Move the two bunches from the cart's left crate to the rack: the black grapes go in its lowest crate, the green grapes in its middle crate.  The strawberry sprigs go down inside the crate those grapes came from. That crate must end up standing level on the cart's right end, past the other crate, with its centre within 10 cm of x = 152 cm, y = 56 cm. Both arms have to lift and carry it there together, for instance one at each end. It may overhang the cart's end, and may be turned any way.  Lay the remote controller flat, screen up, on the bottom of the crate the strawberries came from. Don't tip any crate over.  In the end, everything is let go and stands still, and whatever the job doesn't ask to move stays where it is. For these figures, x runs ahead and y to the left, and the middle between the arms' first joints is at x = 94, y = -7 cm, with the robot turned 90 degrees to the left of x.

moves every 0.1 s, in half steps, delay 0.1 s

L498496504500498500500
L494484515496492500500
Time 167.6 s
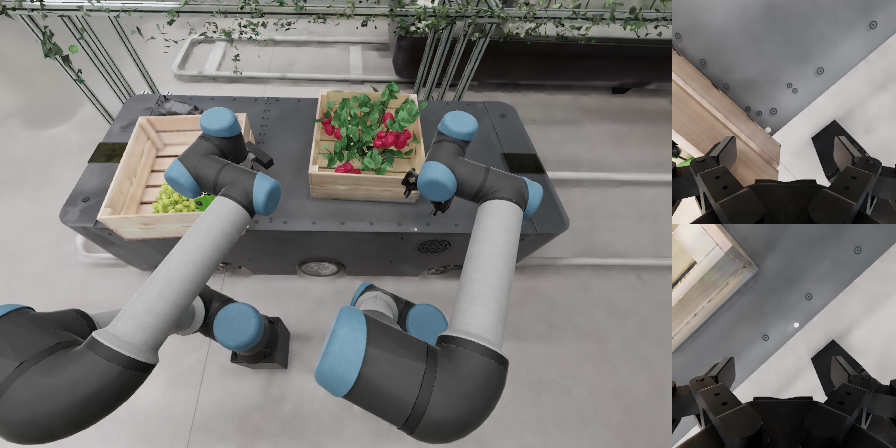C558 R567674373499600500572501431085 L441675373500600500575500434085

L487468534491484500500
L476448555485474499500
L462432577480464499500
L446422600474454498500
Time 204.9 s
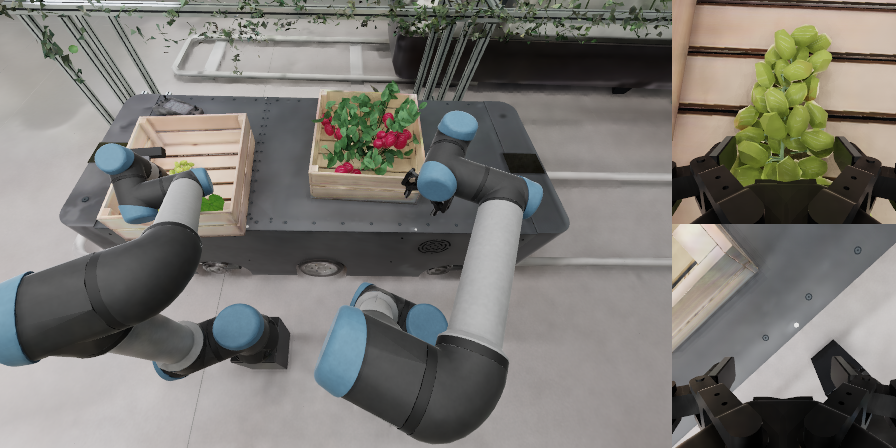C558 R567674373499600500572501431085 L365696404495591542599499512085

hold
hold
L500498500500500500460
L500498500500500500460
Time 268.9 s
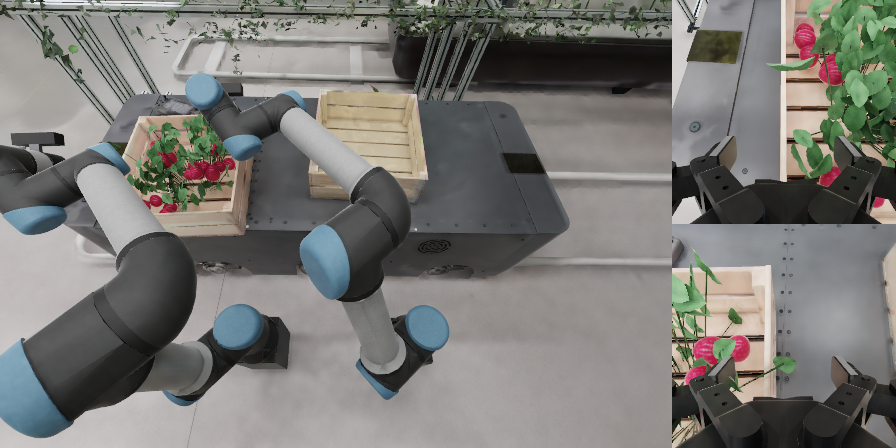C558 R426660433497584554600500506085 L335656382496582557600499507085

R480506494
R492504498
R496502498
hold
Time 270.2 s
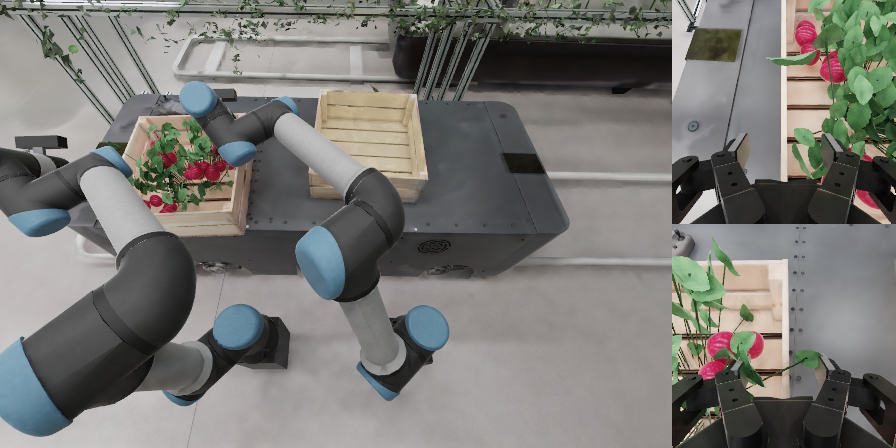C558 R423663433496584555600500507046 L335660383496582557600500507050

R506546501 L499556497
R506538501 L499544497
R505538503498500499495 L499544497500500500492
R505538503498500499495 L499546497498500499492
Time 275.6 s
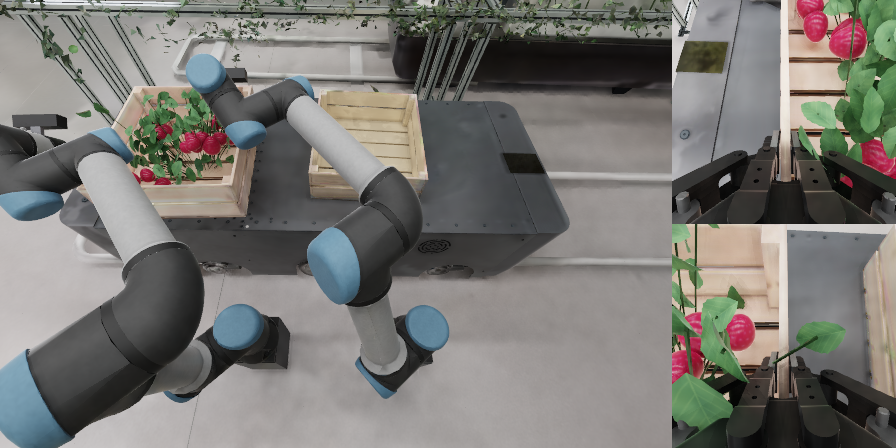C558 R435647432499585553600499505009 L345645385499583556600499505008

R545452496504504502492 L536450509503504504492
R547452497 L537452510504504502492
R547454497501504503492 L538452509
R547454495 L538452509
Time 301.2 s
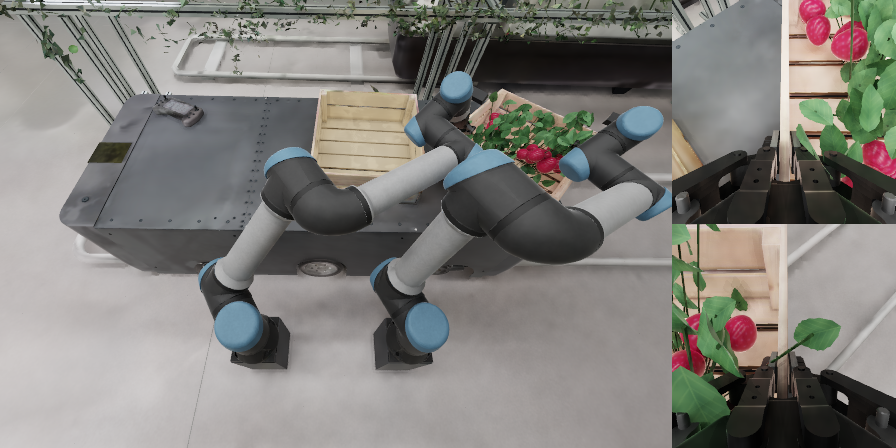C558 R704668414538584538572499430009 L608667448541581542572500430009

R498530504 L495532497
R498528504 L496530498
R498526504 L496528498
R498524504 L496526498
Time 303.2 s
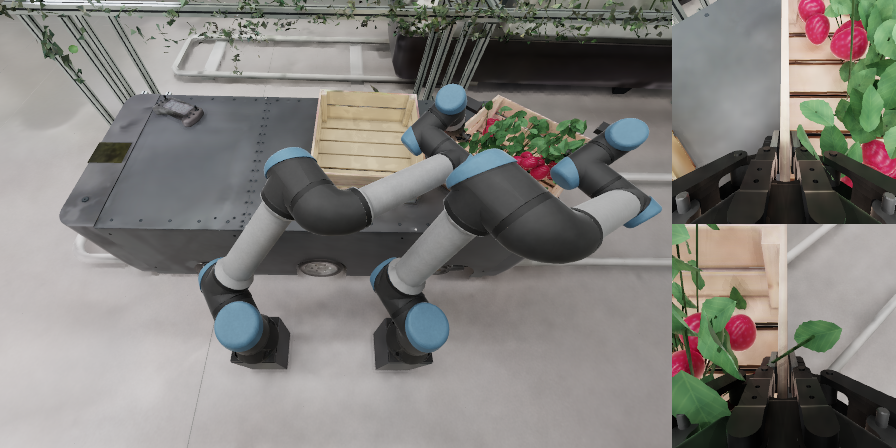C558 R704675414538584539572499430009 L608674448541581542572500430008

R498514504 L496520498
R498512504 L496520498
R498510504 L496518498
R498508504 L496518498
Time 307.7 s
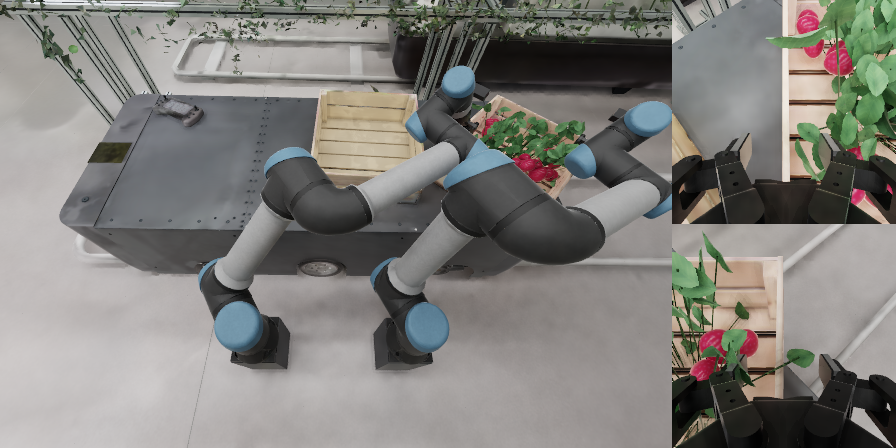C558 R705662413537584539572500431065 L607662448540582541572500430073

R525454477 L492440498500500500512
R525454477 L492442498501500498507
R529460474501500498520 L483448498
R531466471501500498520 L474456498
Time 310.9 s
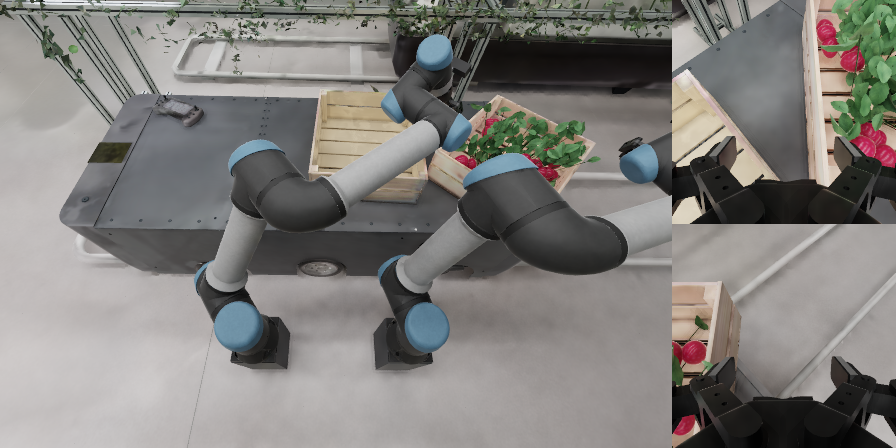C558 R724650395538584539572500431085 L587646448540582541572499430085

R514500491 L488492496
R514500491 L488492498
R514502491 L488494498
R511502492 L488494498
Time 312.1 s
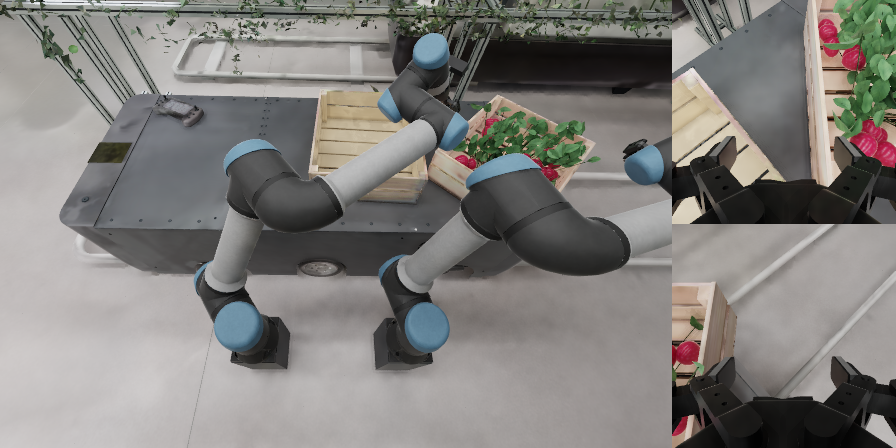C558 R726650393538584539572500430085 L585645448540582541572499430085

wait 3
L487504516500496500500
L441512557498482499500
L371524620496462498500
L277540689496438495500
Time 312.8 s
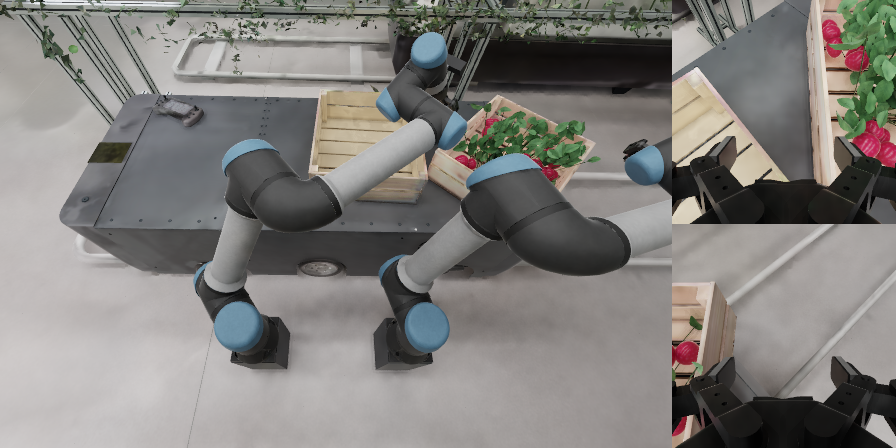C558 R726650393538584539572500430085 L581645451539582542574499433085

L299538666496444495500
L344534629496458498500
L278542655496442495500
L327536618497456496500
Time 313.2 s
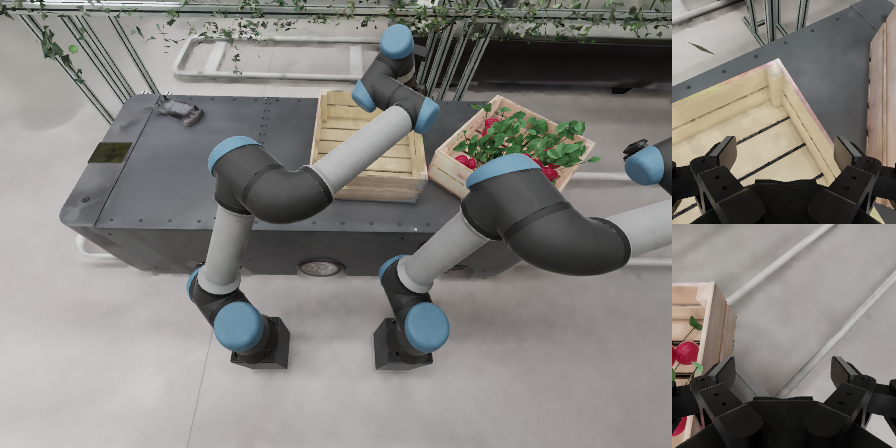C558 R726650393538584539572500430085 L557648470531582549587497451085

L212552669497430494500
L263544632497442494500
L315538600497456496500
L218548624497434494500
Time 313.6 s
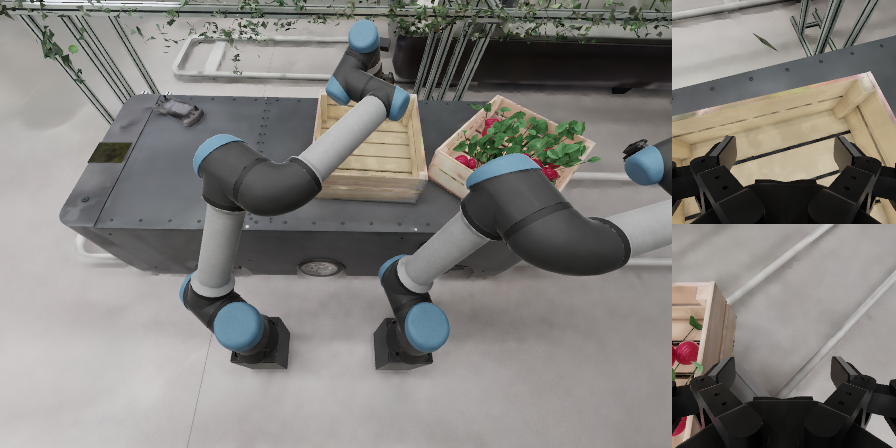C558 R726650393538584539572500430085 L529652488520581554596494474085

L275542595498448495500
L137558623498420490500
L205548593499434493500
L272540567498450495500
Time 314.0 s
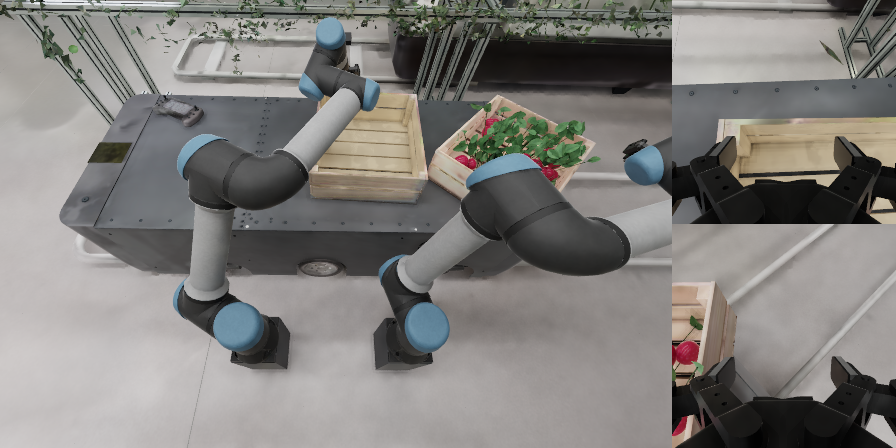C558 R726650393538584539572500430085 L496657501508581558600490499085

L175550566499430493500
L244542548499446493500
L295536536500456496500
L190548529502436492500
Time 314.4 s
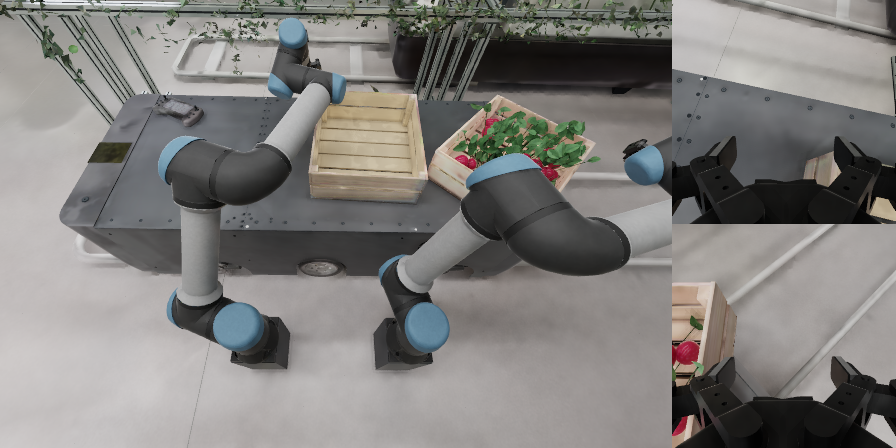C558 R726650393538584539572500430085 L463660508497581558596487523085

L252542518501448494500
L299536514500458496500
L205546496501438494500
L265540493500452496500
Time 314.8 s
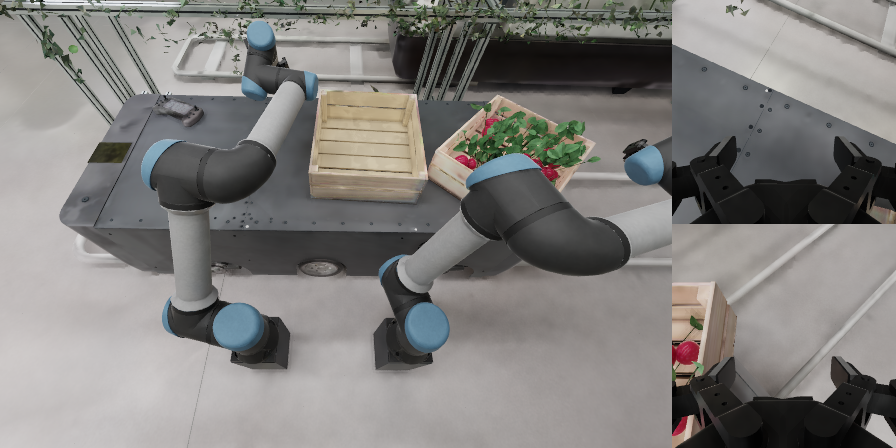C558 R726650393538584539572500430085 L435664510487581557589485542085

L160552471504430493500
L229544471503444495500
L297536474502458496500
L252540453503448495500
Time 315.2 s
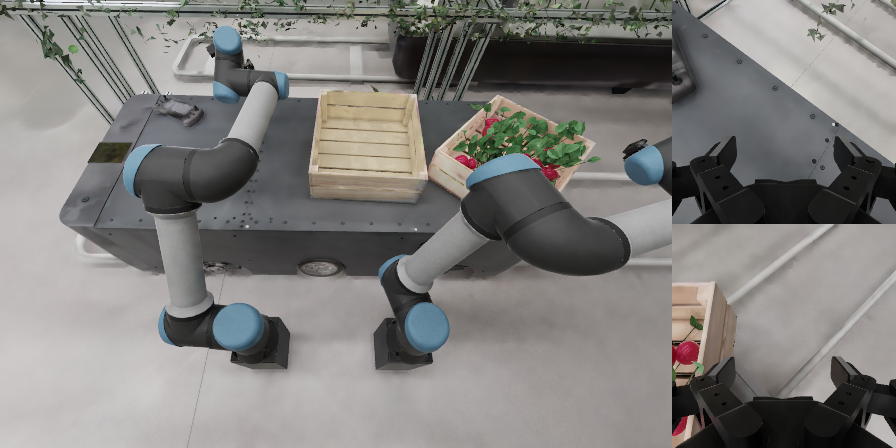C558 R726650393538584539572500430085 L398668507474580554575481564085

L217544433505440494500
L258540441505448496500
L259540430505448496500
L313534439504460497500
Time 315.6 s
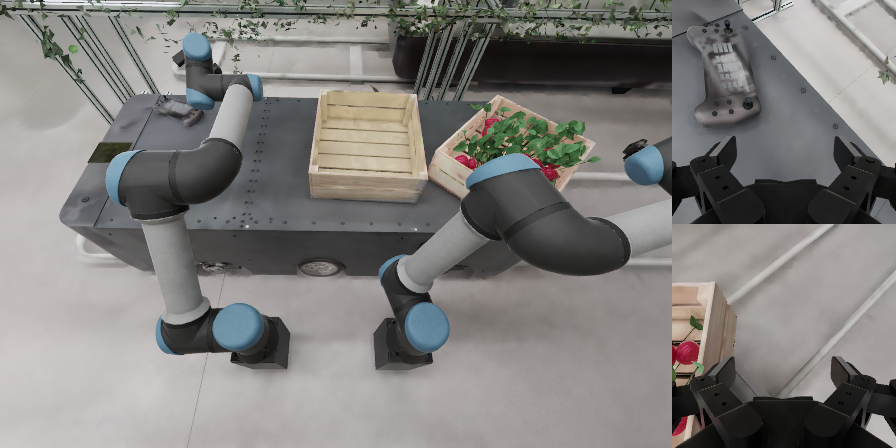C558 R726650393538584539572500430085 L371671500466580549560479577085

L370528455501472498500
L418522471501482498500
L455518486498490499500
L479514493
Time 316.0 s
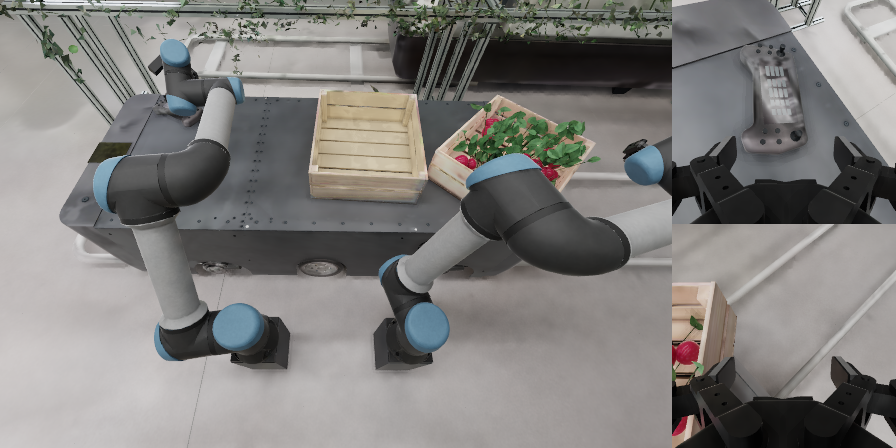C558 R726650393538584539572500430085 L356673495461580546551477583085

L489512499
L496510500
L497508501
L499506502
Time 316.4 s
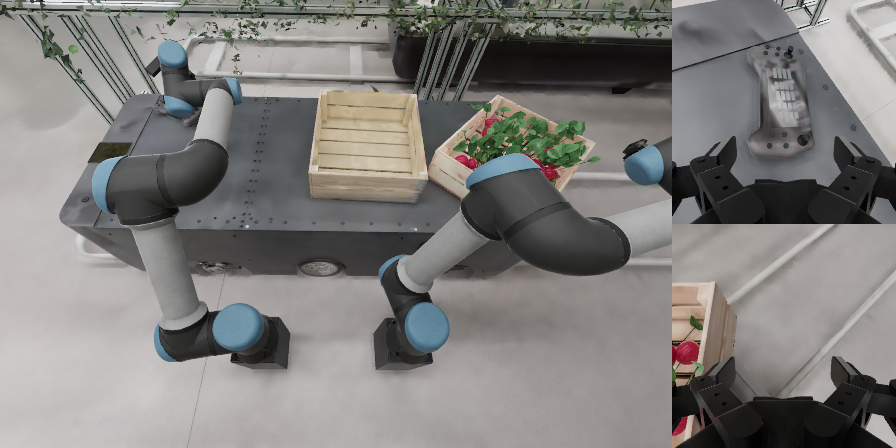C558 R726650393538584539572500430085 L355674495460580545550478584085

hold
hold
hold
hold
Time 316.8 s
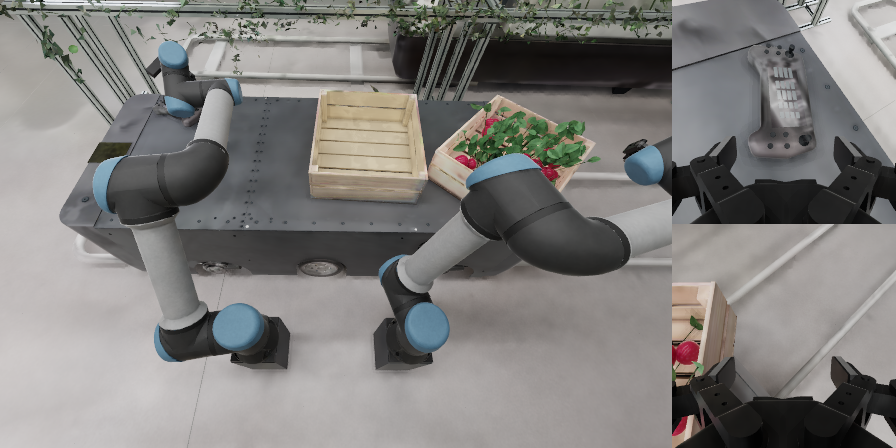C558 R726650393538584539572500430085 L354675495460580545550478584085

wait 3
L492502512
L466514534502498501500
L430532565502494501500
L395556590500490500500
L370574599500488500500
L367584591500488500500
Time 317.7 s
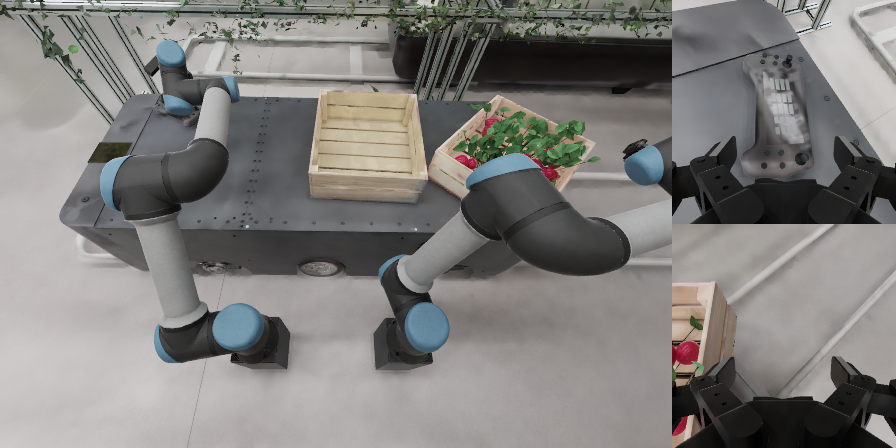C558 R726650393538584539572500430085 L346679503459580544548478585085

L386576569500490500500
L419558544500492500500
L450538523
L474522511
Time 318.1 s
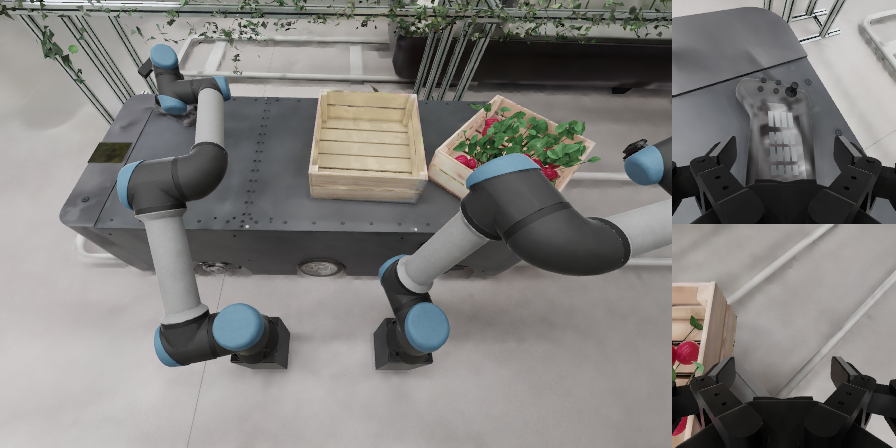C558 R726650393538584539572500430085 L333687511457580543544478587085

L487512504
L493508501
L496506500
hold
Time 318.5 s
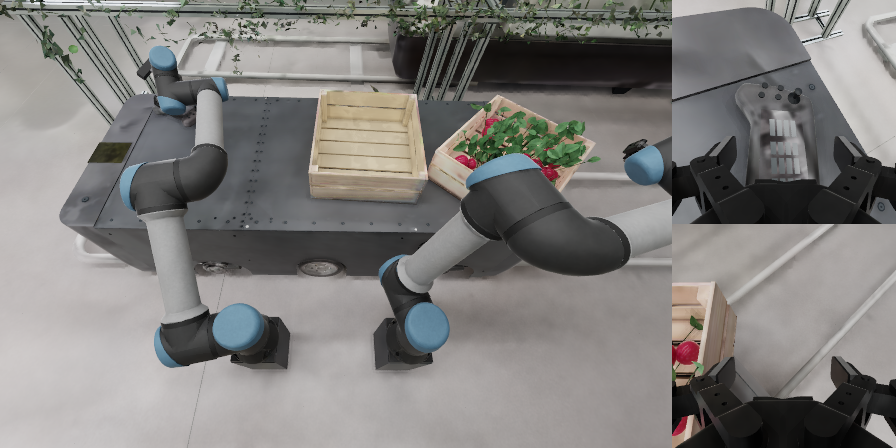C558 R726650393538584539572500430085 L332688512457580542544478587085

hold
hold
hold
hold
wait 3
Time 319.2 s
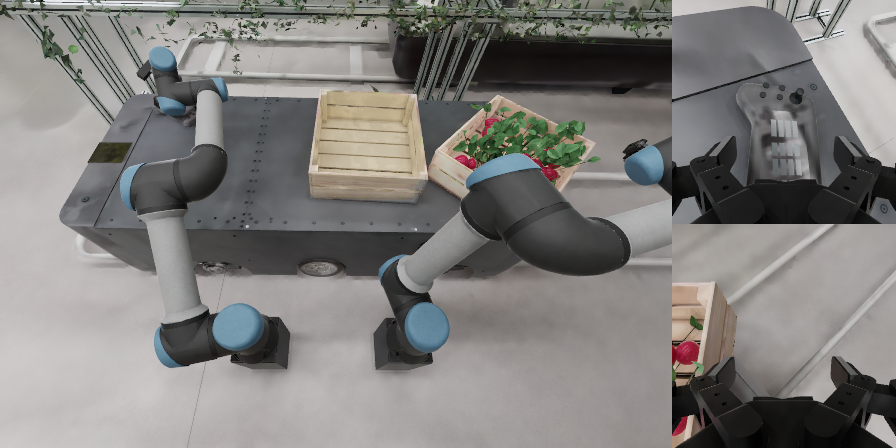C558 R726650393538584539572500430085 L332689512457580542544478587085

L502496501
L502494501
L502494501
L502494501
L502504501
L502512501
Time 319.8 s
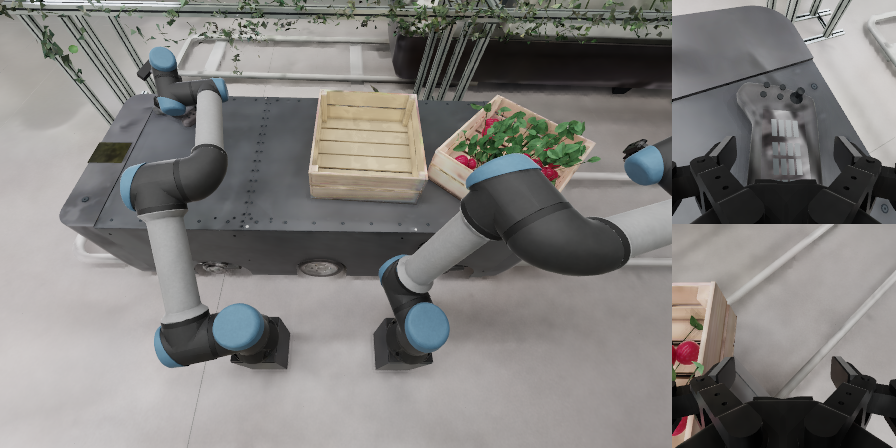C558 R726650393538584539572500430085 L332689512457580542544478587085

L502522501
L502526501
L500528500
L500528500
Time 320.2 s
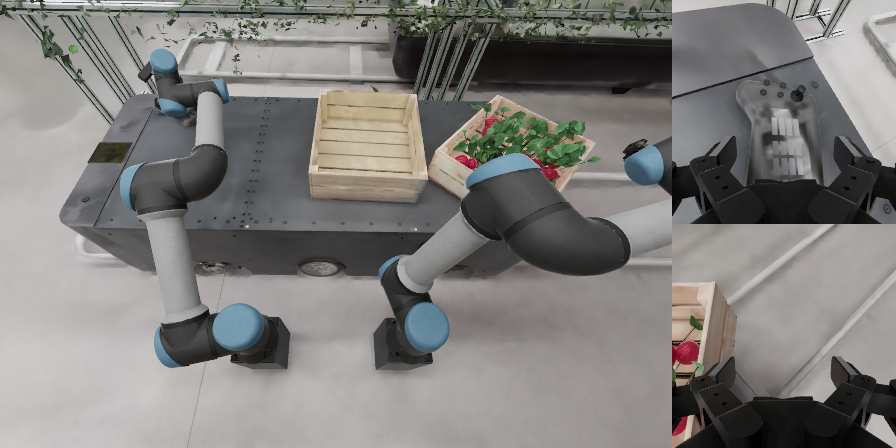C558 R726650393538584539572500430085 L332691512457580542544478587085

L500526500
L500526500
L500526500
L500526500
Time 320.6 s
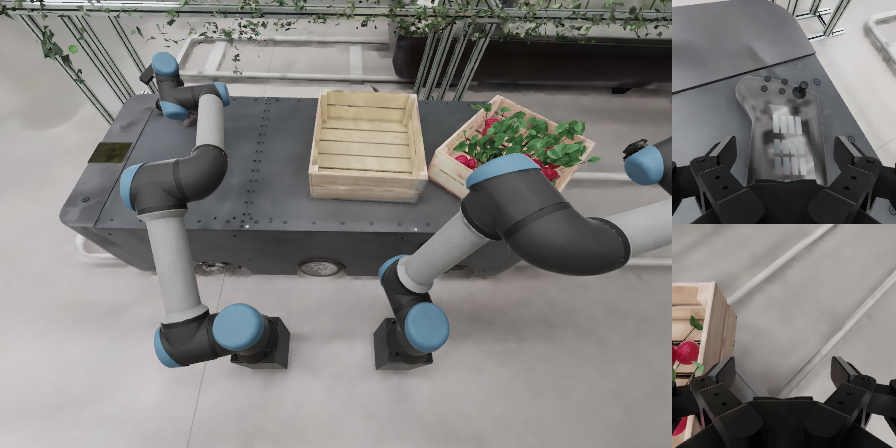C558 R726650393538584539572500430085 L332693512457579543544477587085

L500524500
L500524500
L500524500
L500524500
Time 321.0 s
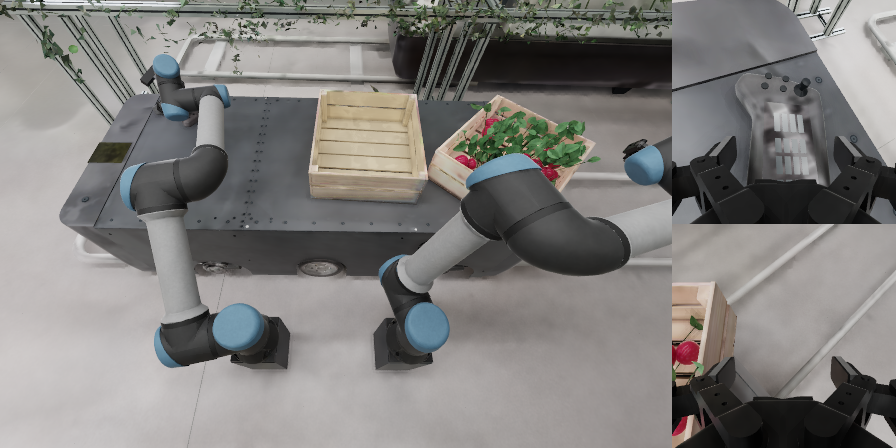C558 R726650393538584539572500430085 L332694512457579543544477587085

L500524500
L500524500
L500524500
L500524500
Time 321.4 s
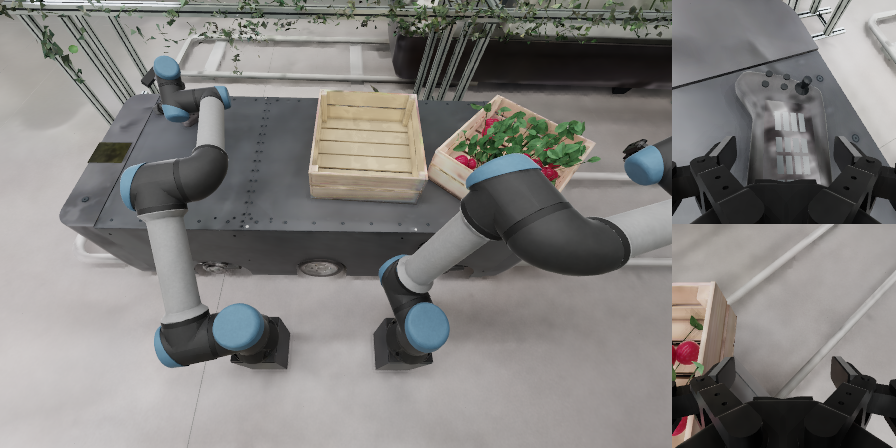C558 R726650393538584539572500430085 L332695512457579543544477587085

L500522500
L500522500
L500522500
L500524500
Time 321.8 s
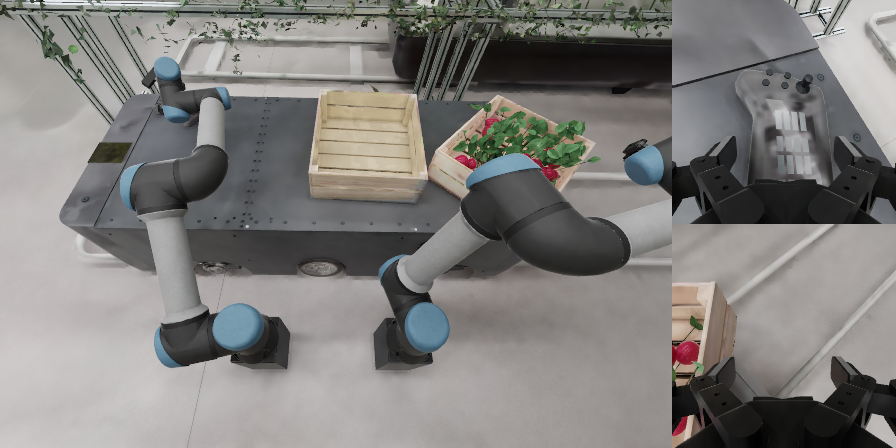C558 R726650393538584539572500430085 L332696512457579543544477587085

L500524500
L500526500
L500526500
L500524500
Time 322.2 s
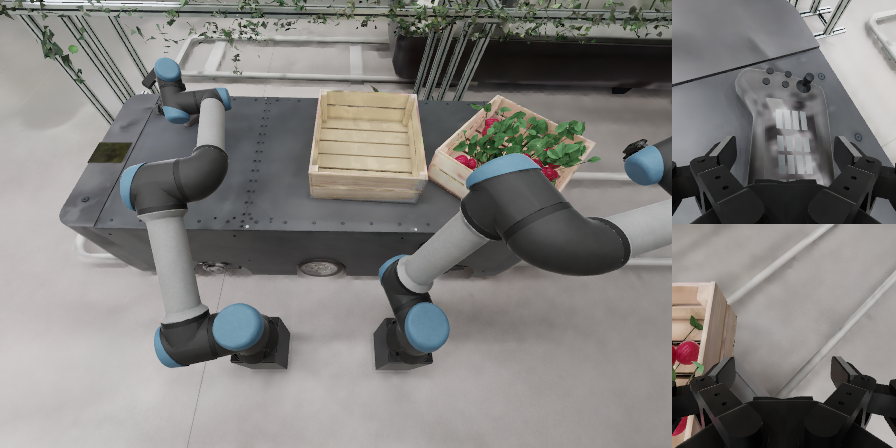C558 R726650393538584539572500430085 L332696512457579543544477587085

L500522500
L500522500
L500520500
L500518500
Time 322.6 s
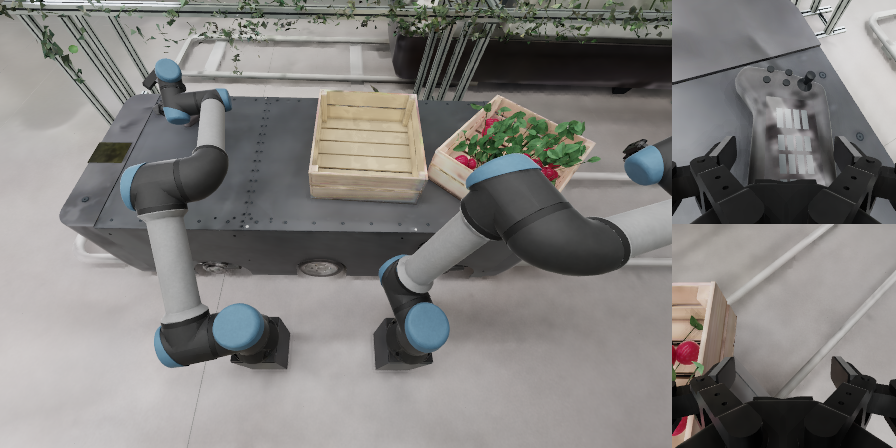C558 R726650393538584539572500430085 L332698512457579543544477587085

L500514500
L500508500
hold
hold
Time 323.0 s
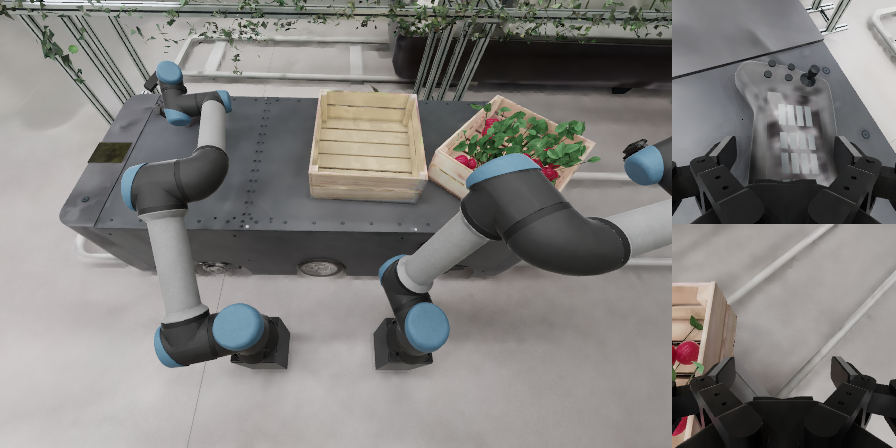C558 R726650393538584539572500430085 L332700512457580542544478587085

hold
L500496500
L500496500
L500496500
L500496500
L500496500
L500496500
L500496500
L500496500501502498460
L500496500500502500460
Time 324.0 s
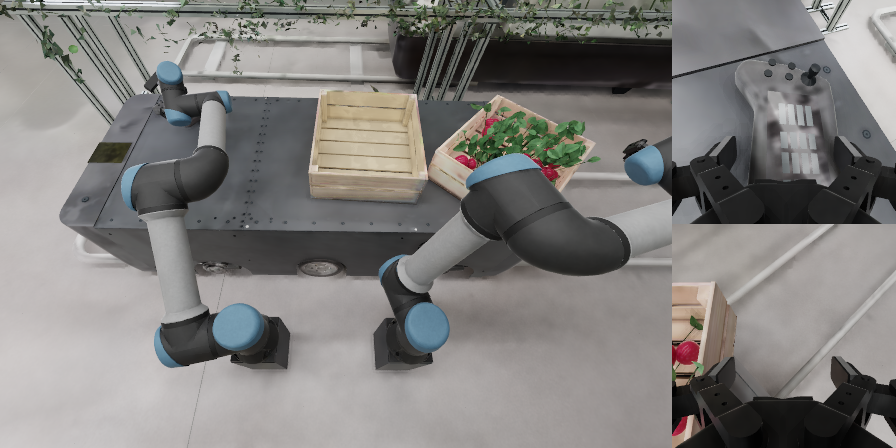C558 R726650393538584539572500430085 L332700512457580542544478587085

L500496500500500500460
L499496502
L498496499500500500460
L498502499500500500460
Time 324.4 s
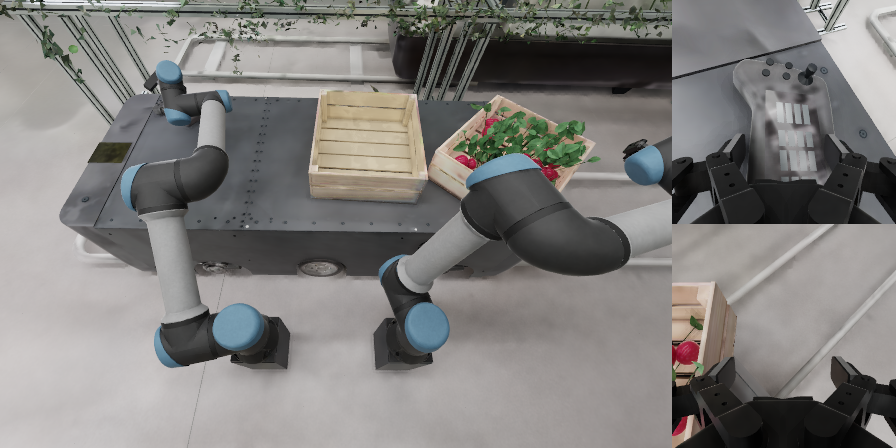C558 R726650393538584539572500430085 L332699512457580543544477587068

L498504499500500500460
L498504499500500500460
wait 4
L500492496
L503480495
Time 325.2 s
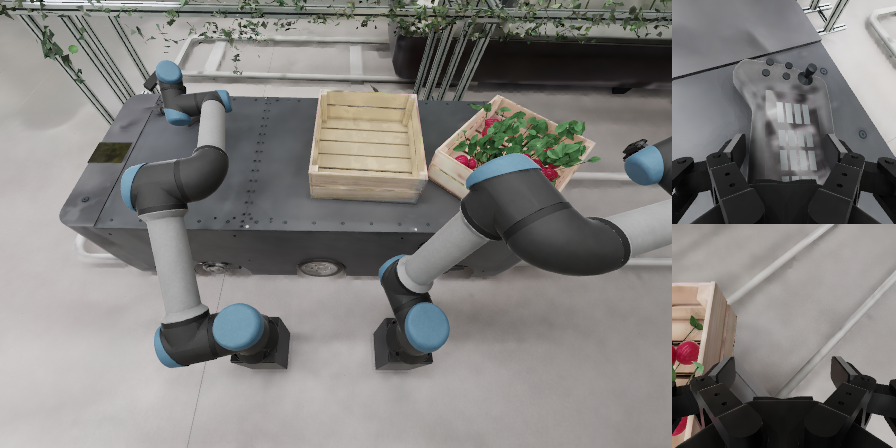C558 R726650393538584539572500430085 L332699512457580543544477587068

L505468491
L506458489
L506446488
L506438488
L507432490
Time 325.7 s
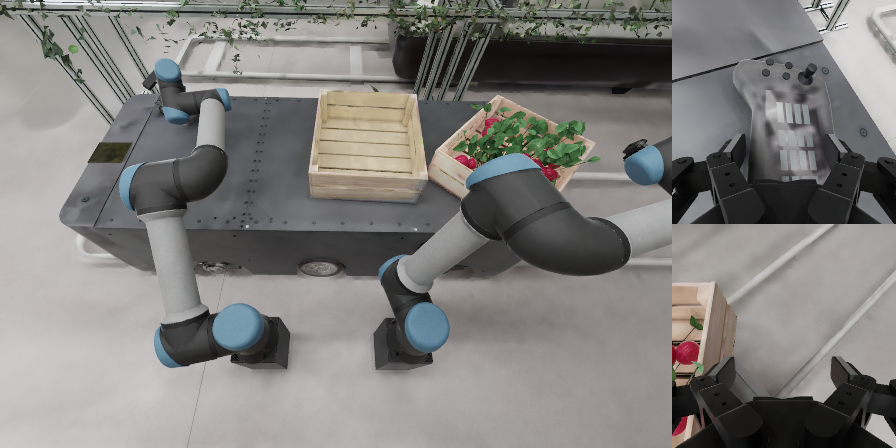C558 R726650393538584539572500430085 L332697510458580542544478587068

L507430490
L507430490
L507428490
L509424491
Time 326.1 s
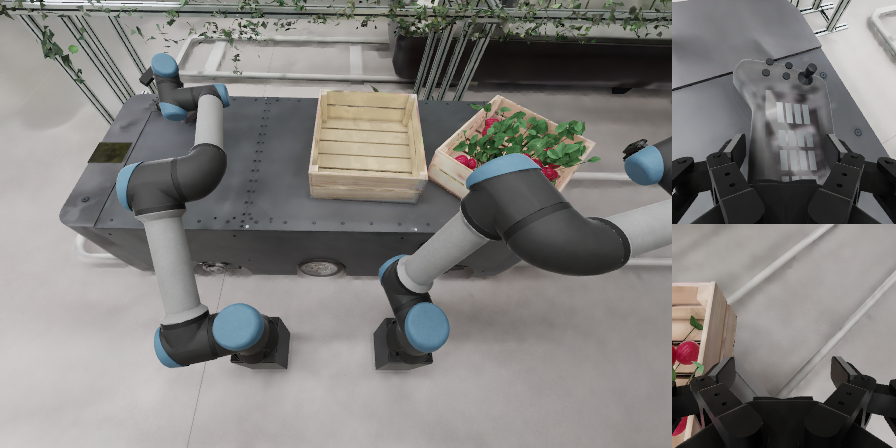C558 R726650393538584539572500430085 L333692509458581541544479587068

L509422491
L511422492
L511420492
L511420492
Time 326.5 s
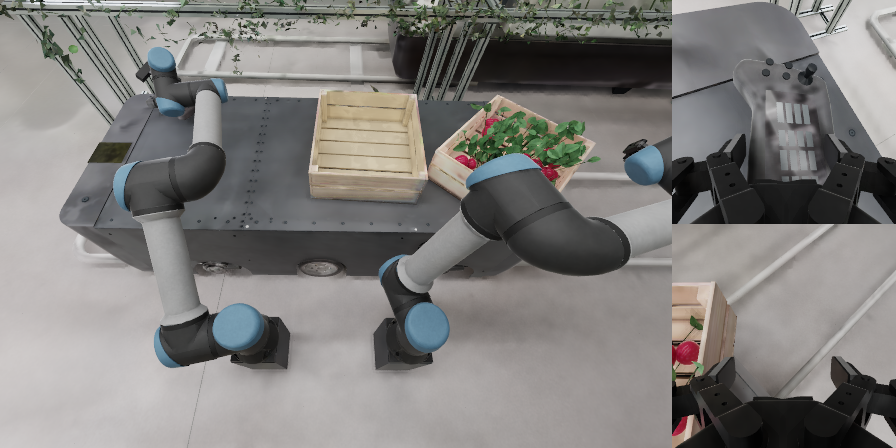C558 R726650393538584539572500430085 L333686507458581541544479587068

L511420492
L509432496
L508444497
L506454501
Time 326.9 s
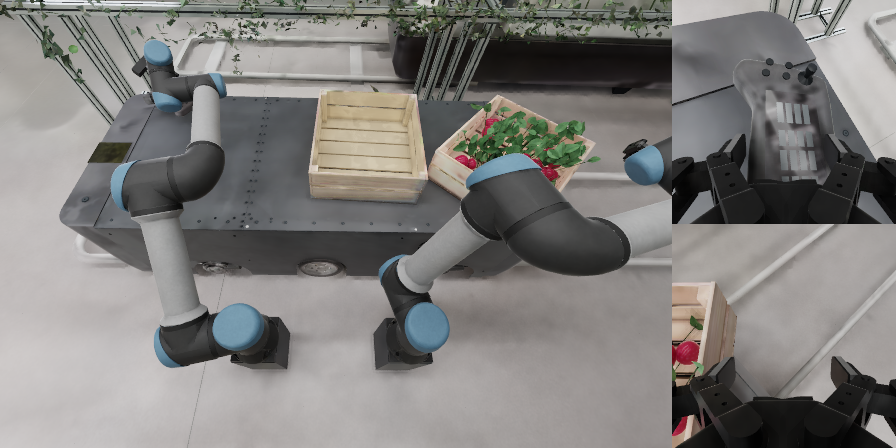C558 R726650393538584539572500430085 L334681506458581541544479587068

L505462503
L505466503
L505466503
L505470503
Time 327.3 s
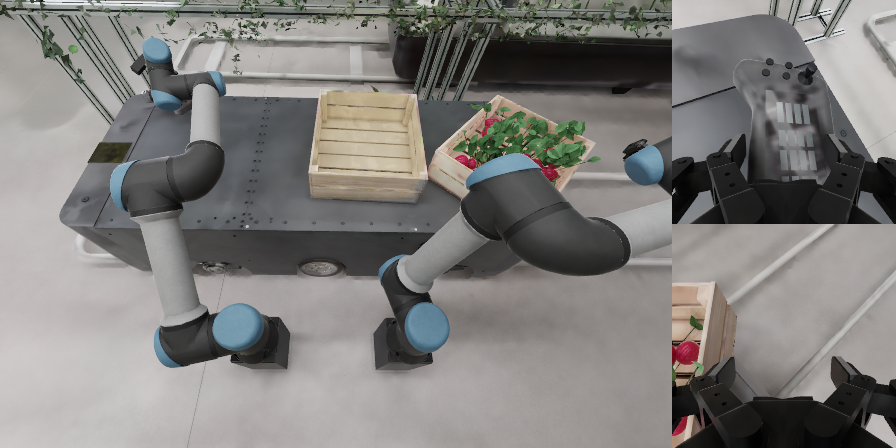C558 R726650393538584539572500430085 L334679506458581541544479587068

L504476502
L504486502
L502494501
hold
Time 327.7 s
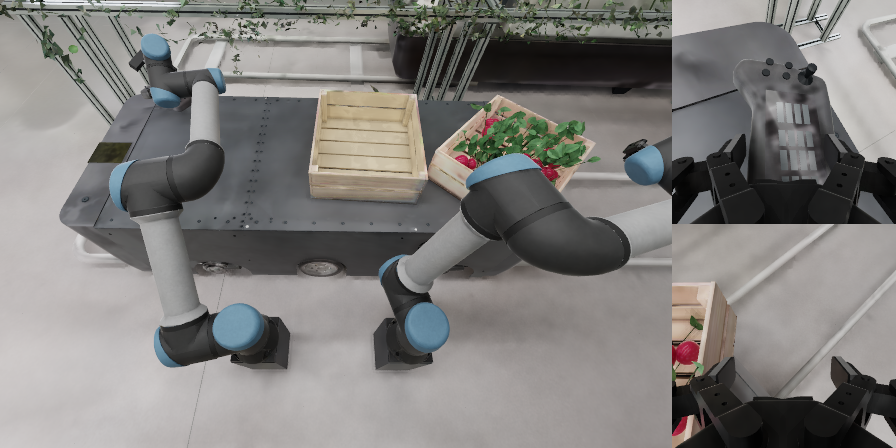C558 R726650393538584539572500430085 L335676506457580543544477587068

L500506500
L498508499
L498508499
L498508499
L498508499
L498508499
L498506499
L498506499
L498506499
L498504499
L500504500
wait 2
L517500506
L563494517499502497490
L639484531497504496490
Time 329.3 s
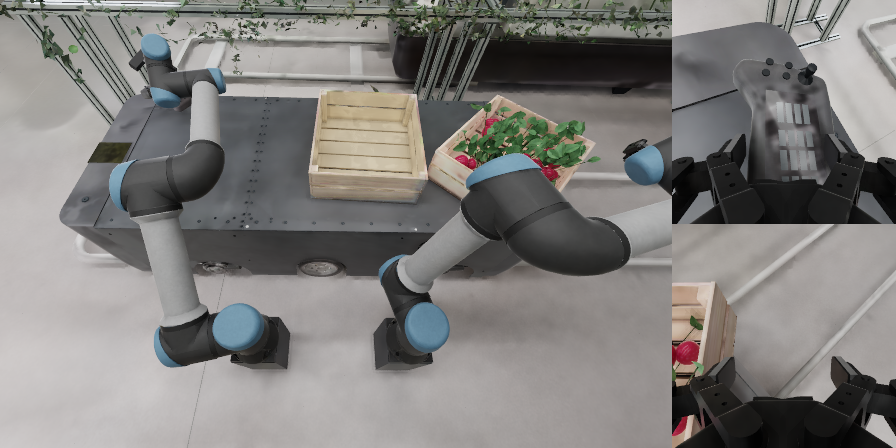C558 R726650393538584539572500430085 L336676506457580543544477587068

L730470542497506494490
L707466535497506496490
L778454533496508495490
L716460522497506496490
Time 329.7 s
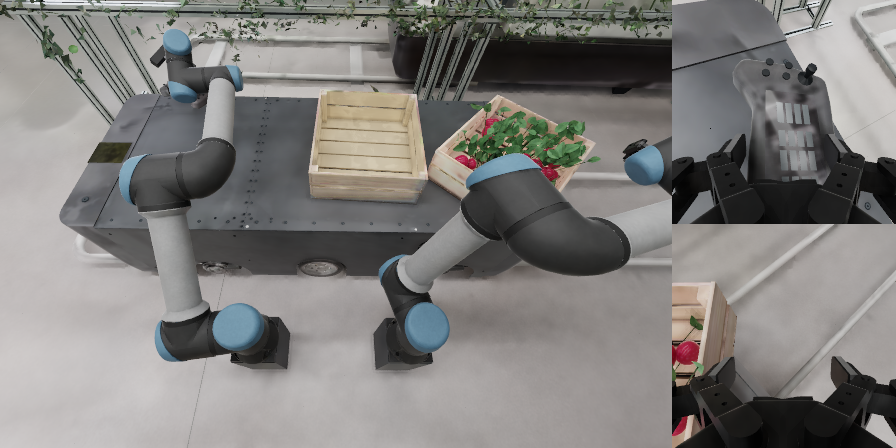C558 R726650393538584539572500430085 L359675511460581542546478586068

L791448513497508496490
L729456506499506497490
L811444490499510497490
L745452487499508497490
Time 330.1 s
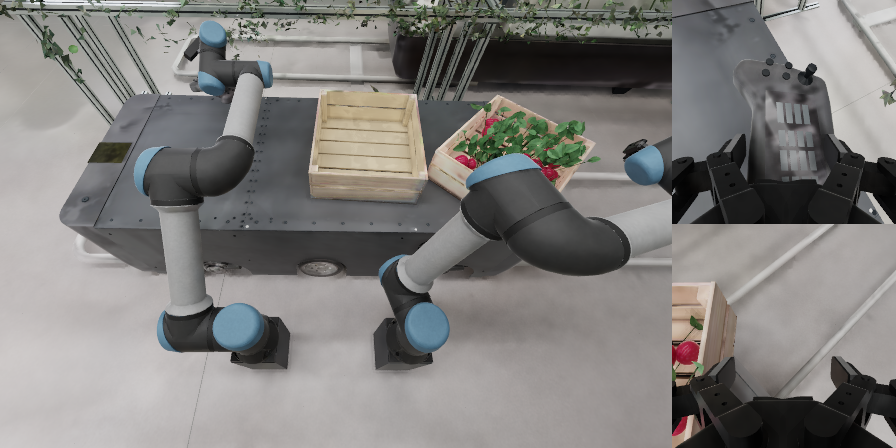C558 R726650393538584539572500430085 L389671513463583542548479585068

L823440462498512499490
L753450464498508499490
L826440432498512499490
L752450439500508500490
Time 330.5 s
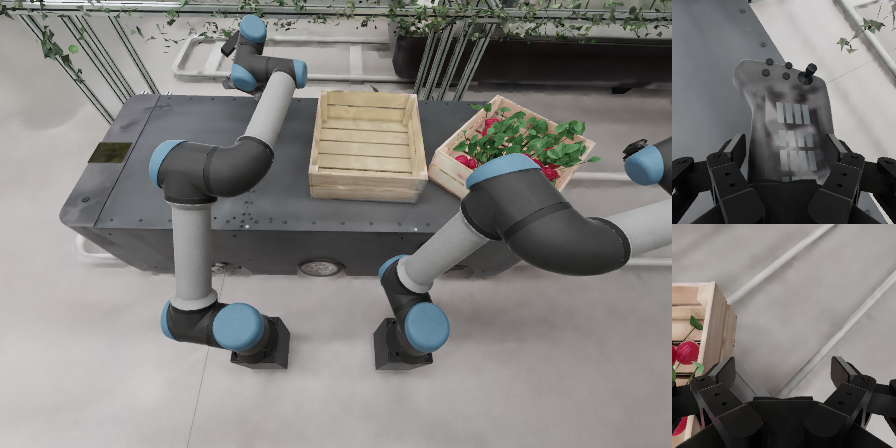C558 R726650393538584539572500430085 L428665509465584542552479583068

L816440402500512500490
L743452418502510501490
L797442379501512503490
L725454400503510504490
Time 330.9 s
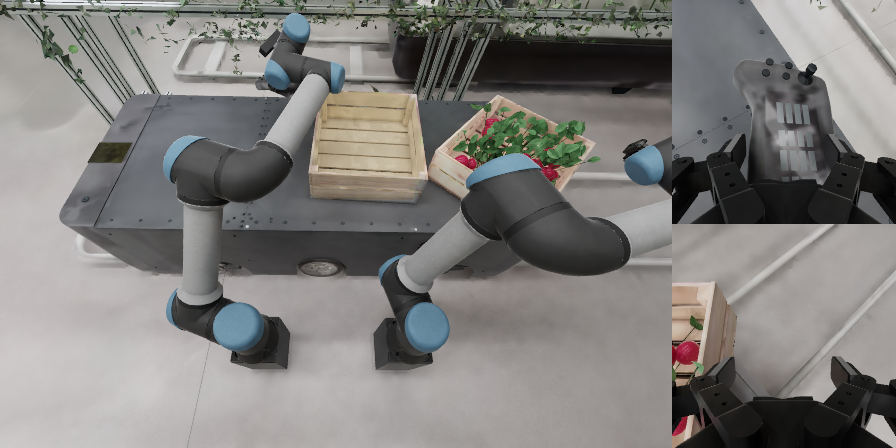C558 R726650393538584539572500430085 L457661501467584543555480581068

L767444361503512504490
L702454388504510502490
L734448353505512503490
L675458383504510502490
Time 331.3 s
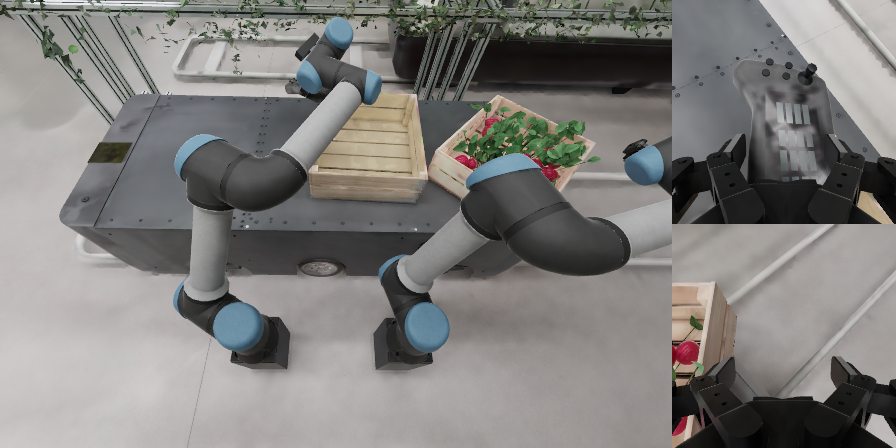C558 R726650393538584539572500430085 L486656487468583545559480579068

L697454354505512503490
L702452336507514504490
L660458364505512503490
L651458360507512504490
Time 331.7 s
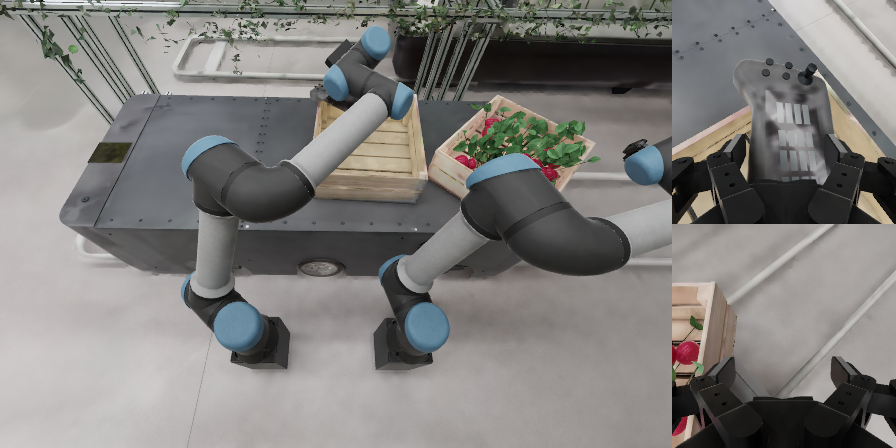C558 R726650393538584539572500430085 L512651468469582549563479575068

L627462372507510504490
L600468394506508501490
L569476423504506500490
L541482451
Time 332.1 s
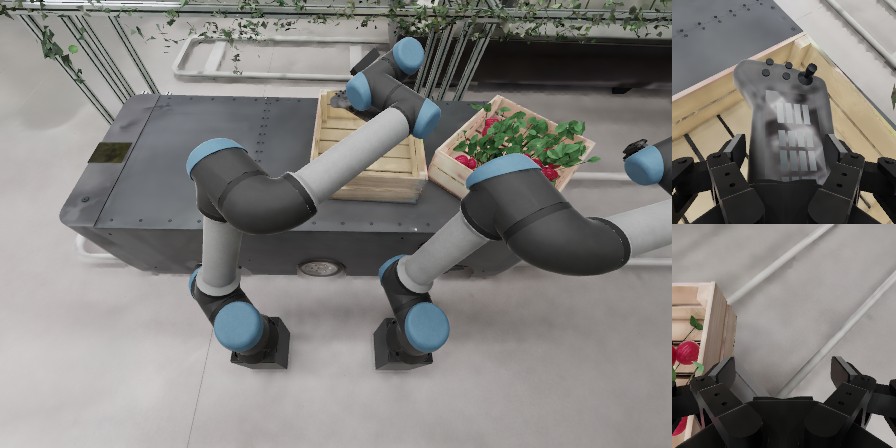C558 R726650393538584539572500430085 L524648456470580551566478572068

L521486473
L507488486
L502490492
L500492496
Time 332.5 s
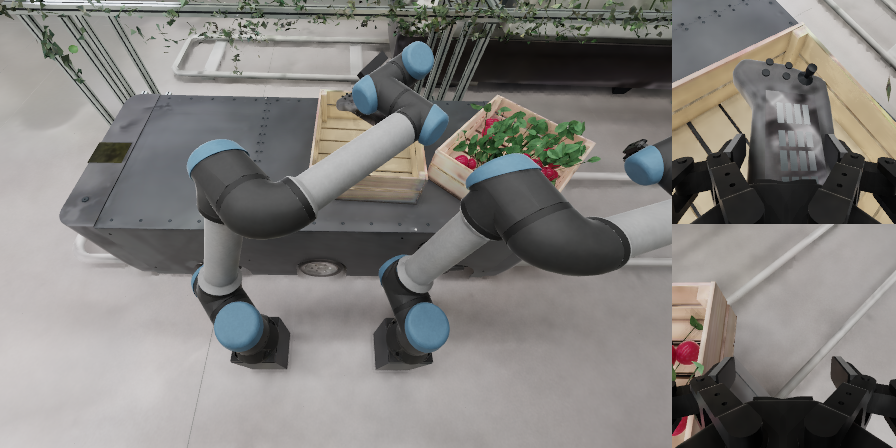C558 R726650393538584539572500430085 L527648453471580552566478571068

L499494497
L498496499
hold
hold
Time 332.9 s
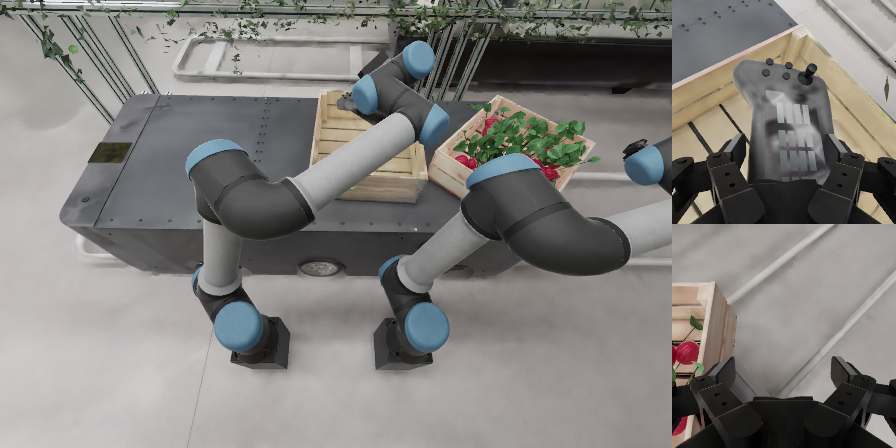C558 R726650393538584539572500430085 L527647452471580552566477571068

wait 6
L501514503
L501526503
L502538501
L502546501
L502550501
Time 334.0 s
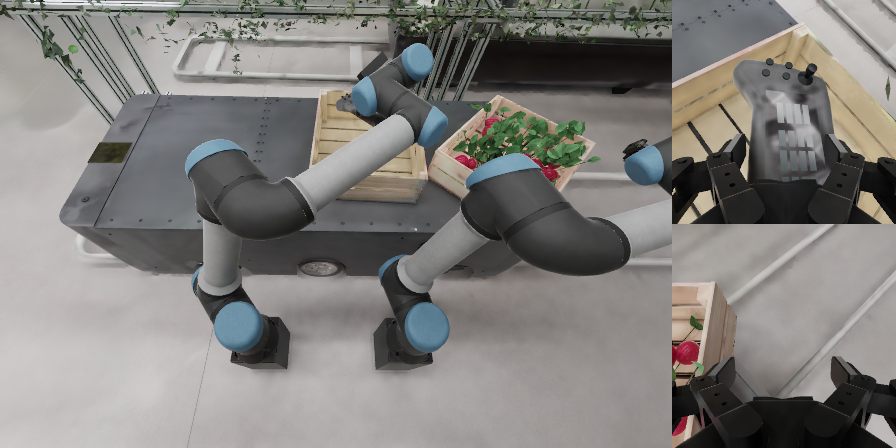C558 R726650393538584539572500430085 L526649453471580552566477571068

L500550500
L500546500
L500546500
L501546498
